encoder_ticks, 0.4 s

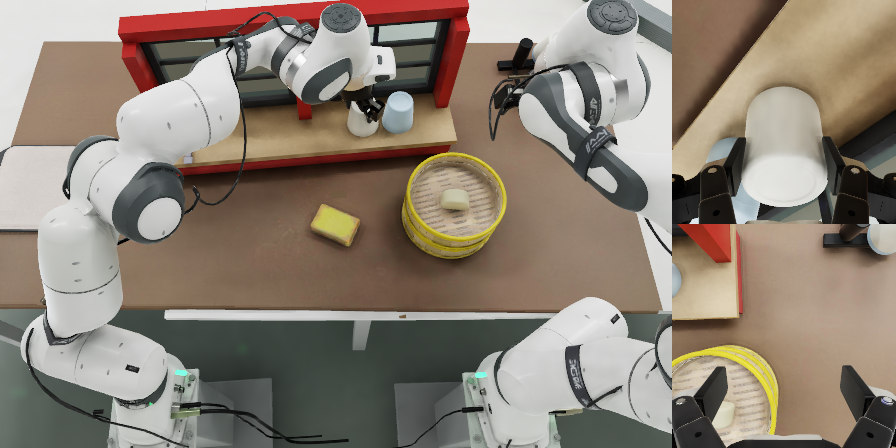R joints 35 -29 -30 -132 -17 120 11, 488 -399 266, 28 2 -96, 6 -100 0, 88. L joints -20 32 -31 -83 19 122 -9, 580 -71 138, 16 -13 -98, 67 75 0, 61. Camera -175 -22 1135, 42 1 -91, 0 -100 -1
2450,1713,1705,548,1849,3417,2177,88,1822,2410,1697,1109,2262,3437,1951,61

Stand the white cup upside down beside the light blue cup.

2451,1713,1705,548,1849,3417,2177,88,1821,2416,1697,1114,2267,3435,1948,21
